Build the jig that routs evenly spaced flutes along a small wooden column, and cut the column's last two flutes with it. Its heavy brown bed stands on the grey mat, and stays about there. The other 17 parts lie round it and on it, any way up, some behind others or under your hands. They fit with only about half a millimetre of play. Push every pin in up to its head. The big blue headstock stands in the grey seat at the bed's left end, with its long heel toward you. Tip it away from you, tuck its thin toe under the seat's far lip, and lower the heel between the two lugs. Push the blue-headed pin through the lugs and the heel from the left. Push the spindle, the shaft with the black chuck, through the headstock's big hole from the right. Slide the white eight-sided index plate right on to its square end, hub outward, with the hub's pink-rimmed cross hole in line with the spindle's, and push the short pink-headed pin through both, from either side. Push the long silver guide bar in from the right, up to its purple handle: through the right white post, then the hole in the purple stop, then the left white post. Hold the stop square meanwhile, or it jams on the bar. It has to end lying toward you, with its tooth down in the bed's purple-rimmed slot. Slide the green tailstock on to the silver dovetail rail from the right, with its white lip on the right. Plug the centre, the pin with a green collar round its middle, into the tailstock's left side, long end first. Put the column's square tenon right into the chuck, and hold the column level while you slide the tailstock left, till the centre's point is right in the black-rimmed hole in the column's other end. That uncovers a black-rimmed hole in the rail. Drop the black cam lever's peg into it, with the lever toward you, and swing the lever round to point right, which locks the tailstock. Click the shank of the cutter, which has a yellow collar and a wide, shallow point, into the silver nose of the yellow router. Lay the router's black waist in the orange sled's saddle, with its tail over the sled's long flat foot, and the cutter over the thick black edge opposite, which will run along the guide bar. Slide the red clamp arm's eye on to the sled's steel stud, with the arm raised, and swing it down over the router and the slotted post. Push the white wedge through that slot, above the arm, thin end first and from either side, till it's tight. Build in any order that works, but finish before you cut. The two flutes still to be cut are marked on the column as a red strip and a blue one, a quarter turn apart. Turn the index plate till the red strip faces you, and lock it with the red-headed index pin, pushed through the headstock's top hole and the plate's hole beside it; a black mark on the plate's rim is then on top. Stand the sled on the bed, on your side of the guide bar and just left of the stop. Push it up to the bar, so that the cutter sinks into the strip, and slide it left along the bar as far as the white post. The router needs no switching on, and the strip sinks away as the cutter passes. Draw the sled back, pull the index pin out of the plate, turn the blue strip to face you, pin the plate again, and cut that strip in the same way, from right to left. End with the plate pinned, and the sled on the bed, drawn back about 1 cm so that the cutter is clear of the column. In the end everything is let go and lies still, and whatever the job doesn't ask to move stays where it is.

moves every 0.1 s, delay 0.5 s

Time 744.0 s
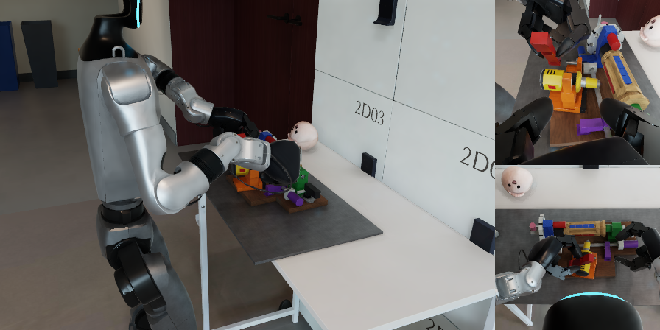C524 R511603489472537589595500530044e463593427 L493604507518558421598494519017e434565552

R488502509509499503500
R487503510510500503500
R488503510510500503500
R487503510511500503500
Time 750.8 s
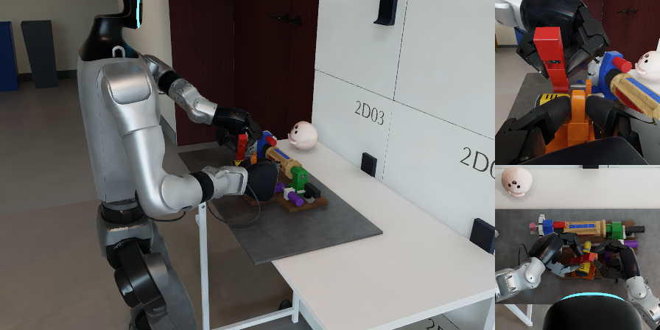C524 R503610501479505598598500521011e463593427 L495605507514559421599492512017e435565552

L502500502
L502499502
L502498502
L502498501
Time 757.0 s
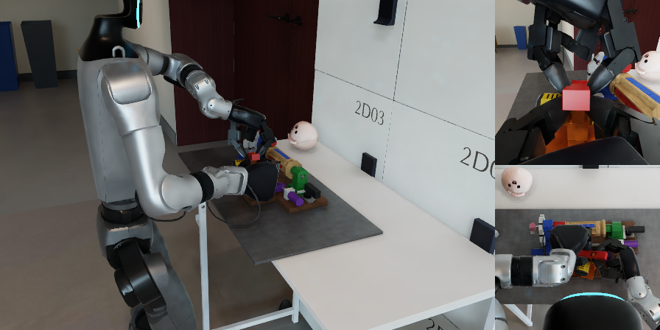C524 R504610501479505598598499521011e463593427 L501608506505595469600497508017e456562541

R502500499500501500511
R502500499500501500509
R502500499500501500507
R502500499500501500506
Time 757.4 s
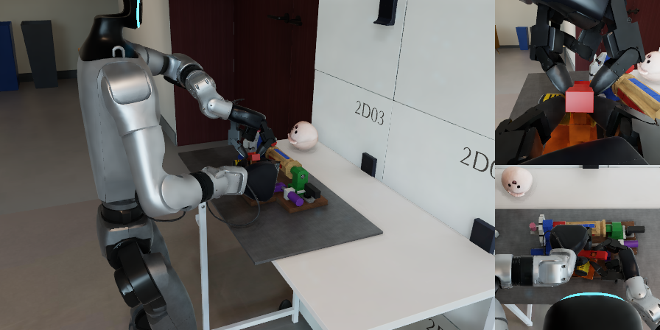C524 R503610501478505597598500522021e463593427 L501608506505595469600497508017e457562541

R501500499500501500506
R501500499500500500506
R503499487500500500505
R506498475500500500505
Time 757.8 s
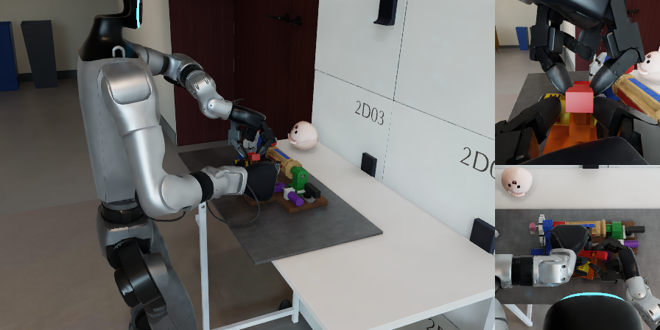C524 R503610501478505597598500522028e463593427 L501608506505595469600497508017e457562541

R508497467500500499505
R508494468501500499505
R509490475496498497506
R511486481490496496506
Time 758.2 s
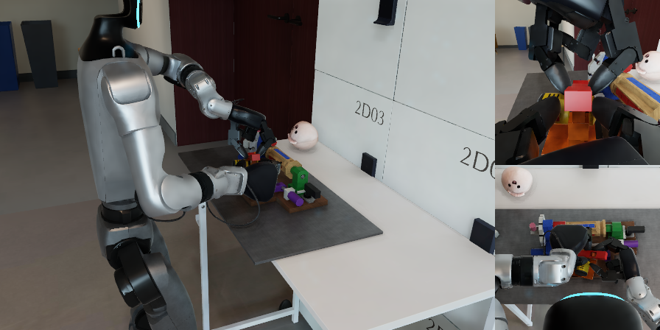C524 R503610500479505598598500521029e463593426 L501608506505595469600497508017e457562541

R511483487484494495506
R511483489481494495506
R510482491480494494506
R511483490480494494506
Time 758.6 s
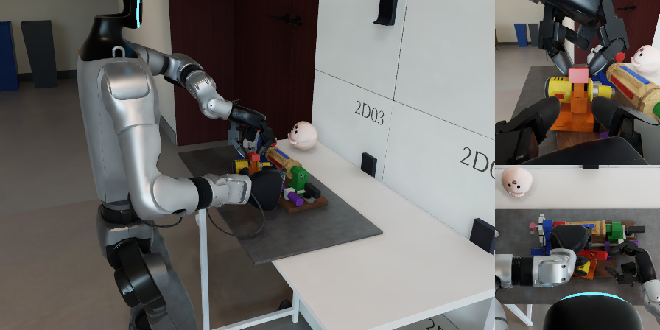C524 R506610490479507597598500521029e462589419 L501608506505595469600497508017e457562541

R511484490479494495506
R512484489479494495506
R512484488479494494506
R512485487479494494506
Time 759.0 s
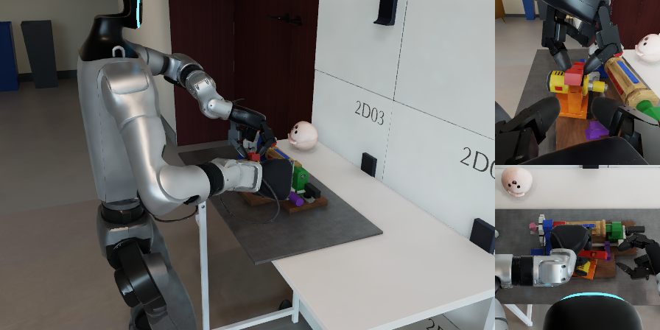C524 R509605485473527592596498529030e468582414 L501608506505595469600497508017e457562541

R511487487478495494506
R512486487478495494506
R513487486477495493506
R515486485477496493506
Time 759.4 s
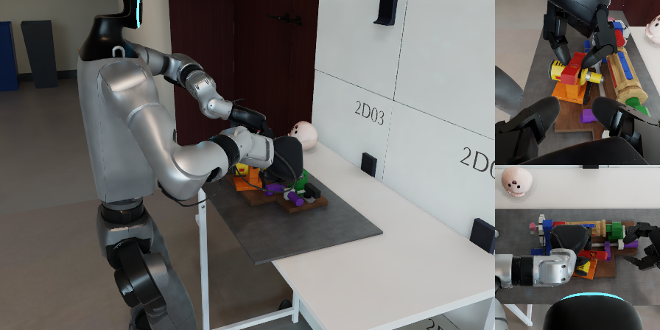C524 R513598482468550581593498538031e476574412 L501608506505595469600497508017e457562541

R515486485477496493506
R516486485478496493506
R517486484478496492506
R518486483478497492506
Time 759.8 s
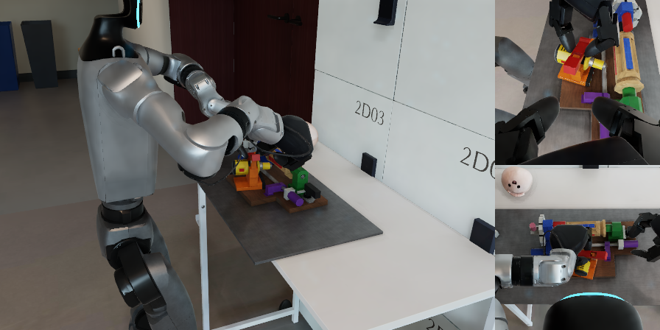C524 R515593480465570563589502546031e482564414 L501608506505595469600497508017e457562541

R518485484478497492506
R518484484478497492506
R518484484478497491506
R518484485479496491506
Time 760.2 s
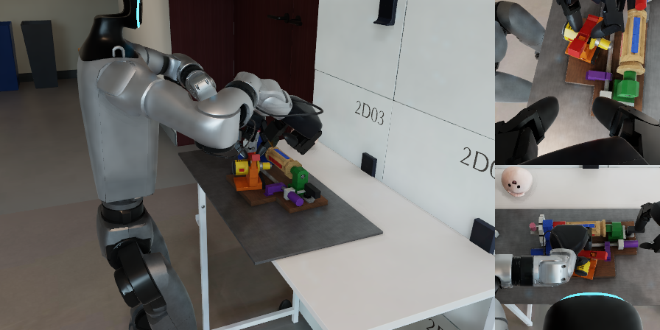C524 R519587476467587536583509555032e488554417 L501608506505595469600497508017e457562541

R518483485479496491505
R518481486479496491505
R514486490486498493505
R510492493494501496505
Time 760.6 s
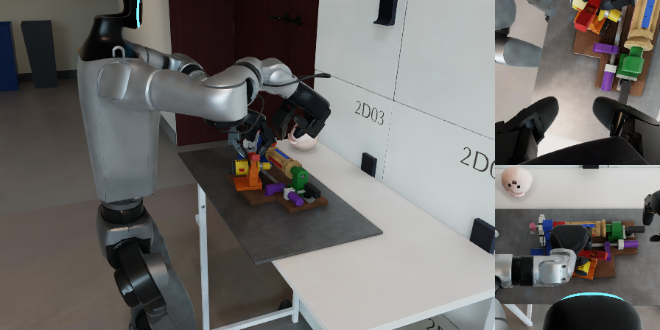C524 R522581473472595510580517558033e490546421 L501608506505595469600497508017e457562541

R508495496499502497505
R508493498501502497505
R507493498501502497505
R507493499501502497505
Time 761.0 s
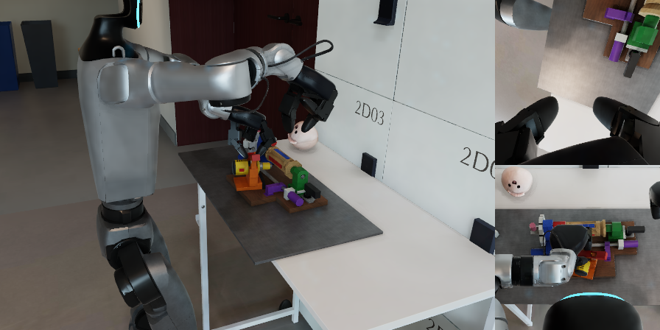C524 R525577469479597488577524559033e491541424 L501608506505595469600497508017e457562541

R506493499501502497505
R504495500501502498505
R502496500501501498505
R501498500501500499505
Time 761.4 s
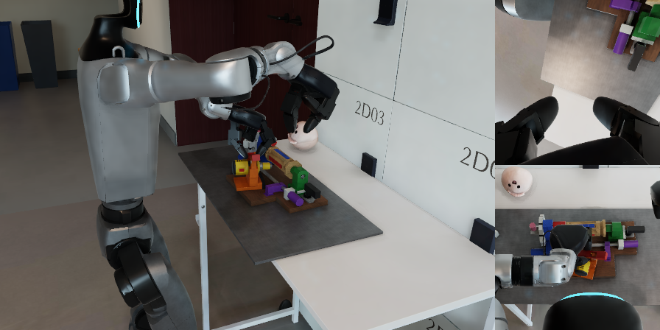C524 R526578468479596484576527559033e491540424 L501608506505595469600497508017e457562541

R500499501500500499505
R500500501500499500505
R500501500500500500505
R499501499500500501505
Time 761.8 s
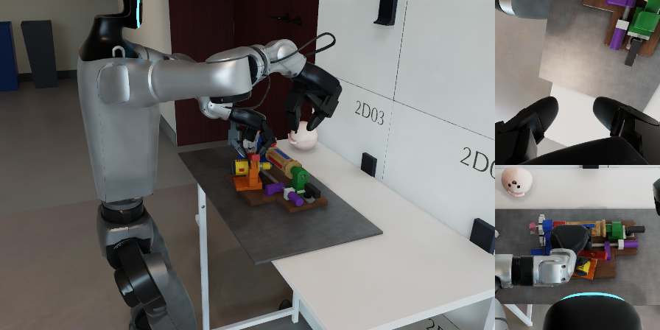C524 R527576468481597484578525558033e491540424 L501608506505595469600497508017e457562541

R500501499500500501505
R500501500500500500505
R499501500500500501505
R500501500500500501505
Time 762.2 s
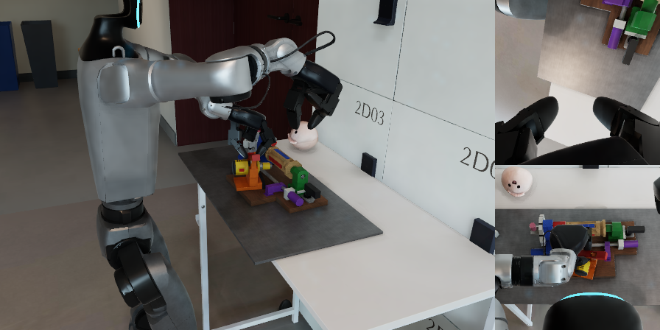C524 R528576468482597485578523558033e491540424 L501608506505595469600497508017e457562541

R499501500500500501505
R499501500500500500505
R499501500500500500505
R499500500500500500505
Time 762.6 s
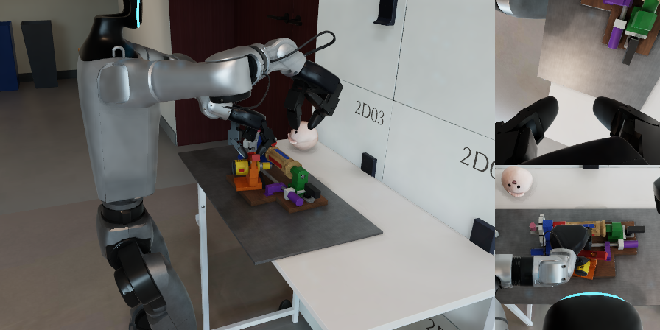C524 R528576468482597485578523558033e491540424 L501608506505595469600497508017e457562541

R500500500500500500505
R500500500500500500505
R500500500500500500505 L500500500502500501490
R500500500500500500505 L500501500505500501490
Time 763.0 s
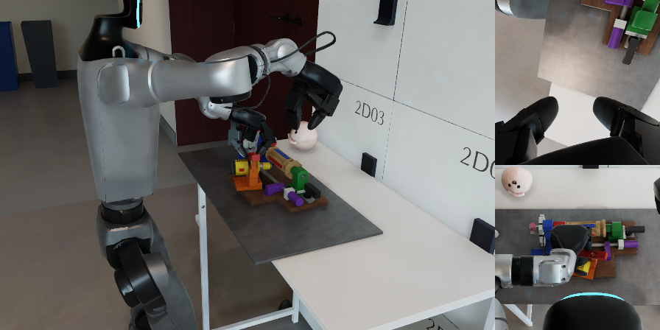C524 R528576468482597485578524558033e491540424 L501608506505595469600497508017e457562541

R500500500500500500505 L500502499508500501490
R500499500500500500505 L500502499509500501490
R500500500500500500505 L500502499509500502490
R500500500500500500505 L500502499508500502490
R500500500500500500505 L500501500505500501490
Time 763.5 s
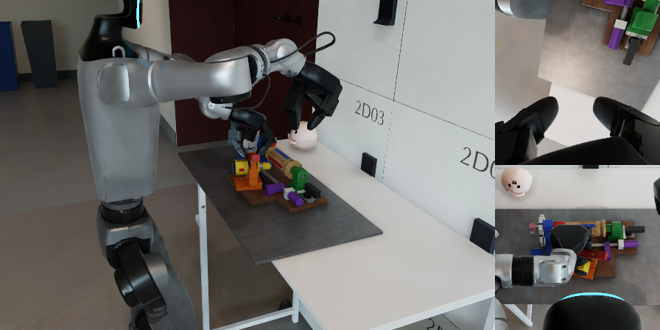C524 R528576468482597485578524558033e491540424 L501608506505595470600498508017e457562541

R500500500500500500505 Le504495498
R500500500500500500505 Le502494500
R500500500500500500505
R500500500500500500505
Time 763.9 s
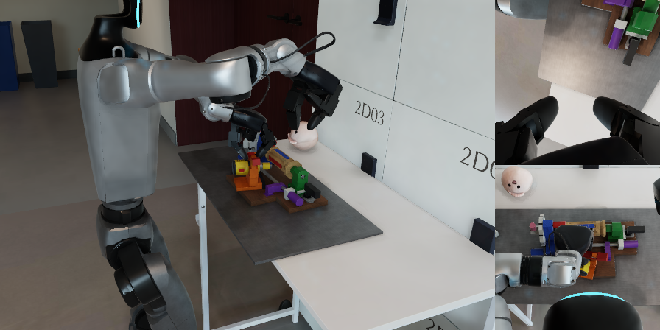C524 R528576468482597485578524558033e491540424 L501609505503598481600499508017e460562538

R500500500500500500505
R500500500500500500505 L499499500500500500522
R500500500500500500505 L500498500500500500522
R500500500500500500505 L499489501500500500519
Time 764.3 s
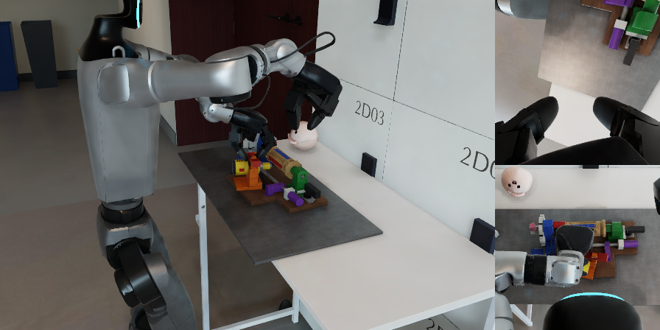C524 R528576468482597485578524558033e491540424 L501609506503599483600499508017e461562536

R500500500500500500505 L498481503500500500512
R500500500500500500505 L497474503499500500509
R500500500500500500505 L497473502499501500507e500473506
R500500500500500500505 L497482500499501501506e501478503
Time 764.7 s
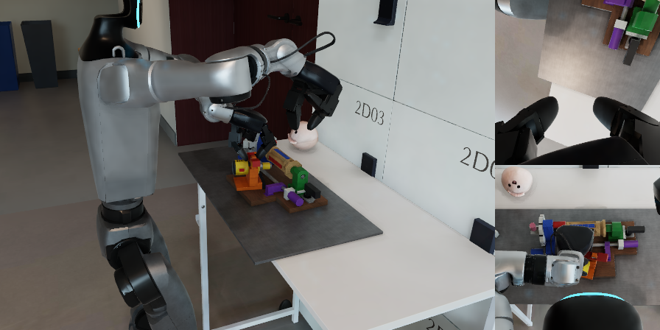C524 R528576468482597485578524558033e491540424 L501609506503599483600498508019e461561537

R500500500500500500505 L498493499499501501505
R500500500500500500505 L497503497499500502505
R500500500500500500505 L499501499
R500500500500500500505
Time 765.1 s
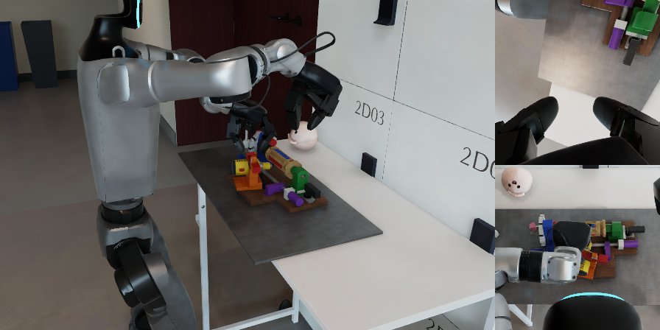C524 R528576468482597485578524558033e491540424 L501603507504599484600498509029e461558538

R500500500500500500505
R500500500500500500505
R500500500500500500505
R500500500500500500505
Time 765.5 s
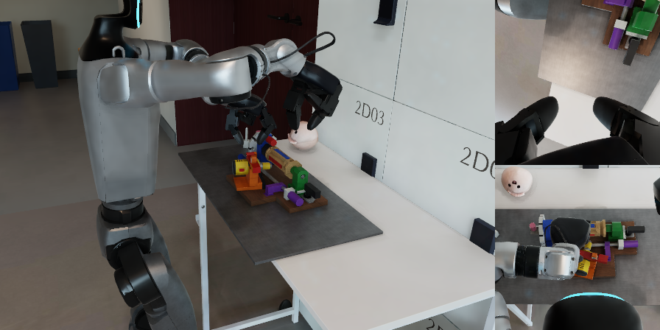C524 R528576468482597485578524558033e491540424 L501599507503599483600499508030e461553539

R500500500500500500505
R500500500500500500505 L504496514504497499506
R500500500500500500505 L507492528509494497506
R500500500500500500505 L508491531511494497506
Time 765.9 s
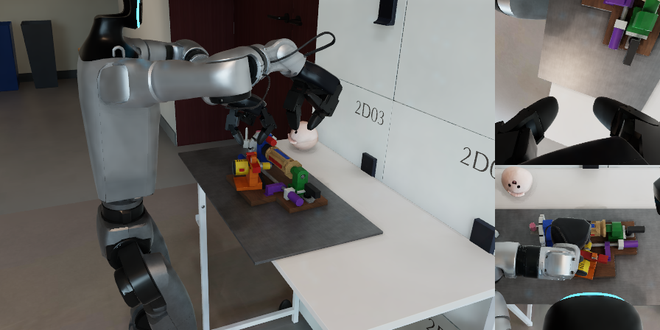C524 R528576468482597485578524558033e491540424 L501599507503599483600499508030e461552539

R500500500500500500505 L508495533513493497506e499482502
R500500500500500500505 L509497537514493497506e499483500
R500500500500500500505 L507500535512493498505
R500500500500500500505 L505501536513494498506
R500500500500500500505 L505499539516495498505
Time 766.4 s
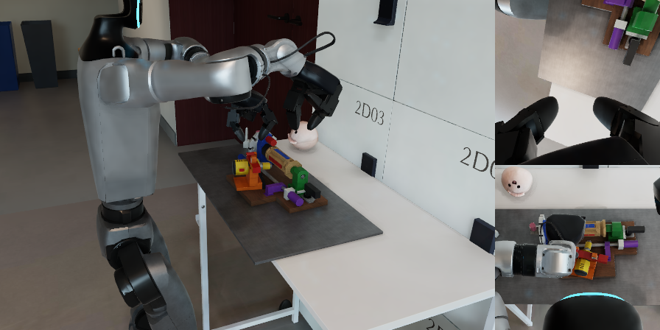C524 R528576468482597485578524558033e491540424 L502598513505599488599497513031e460551540

R500499500500500500505 L504498534514496498505
R500500500500500500505 L502498535516497498505
R500500500500500500505 L500498538518498498505e499490500
R501500500500500500505 L500498532515499498505e500489499
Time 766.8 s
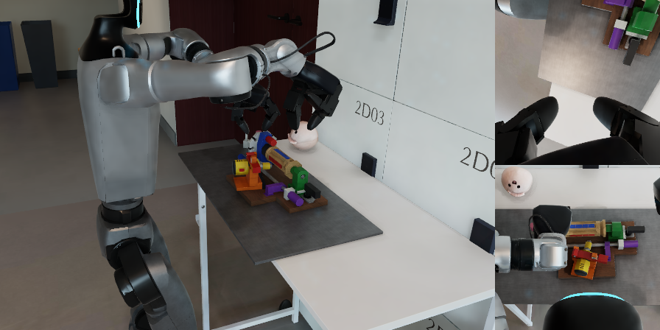C524 R528576468482597485578524558033e491540424 L504597524508600503598491520033e460546540

R501500500500500500505 L497499533516500500506
R500499500500500500505 L495501536518500501505
R500500500500500500505 L495499541522502500506
R500500500500500500505 L495497540523504500505
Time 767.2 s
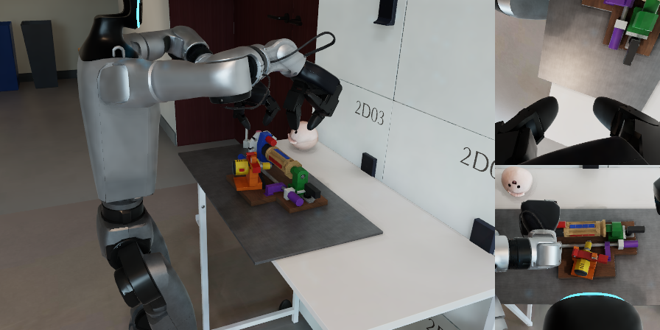C524 R528576468481597485578524558033e491540424 L505597536510597520597486522034e459545541

R500500500500500500505 L493498537523506502506
R500500500500500500505 L492500534523506503505
R500500500500500500505 L492501531523507504506
R500500501500500500505 L491501529523508504506
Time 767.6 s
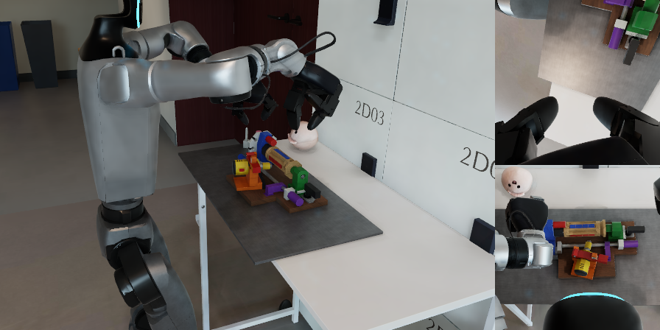C524 R528576468481597485578524558033e491540424 L504597547510592538597482519035e459543541

R500500500500500500505 L491502525522509505506
R500500500500500500505 L492504522521510506505
R500500500500500500505 L492506520521510507506
R500500500500500500505 L493508518521511507505
